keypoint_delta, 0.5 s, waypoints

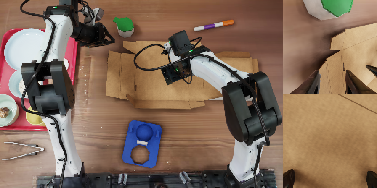R 126 889 352, -9 97 21, 92 0 39, 80. L -126 818 449, 64 76 13, 77 -63 -11, 29. Camera 905, -1 96 29, 100 1 0

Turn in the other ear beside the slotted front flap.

R501505500506502496498502492 L509533505514482499514491513
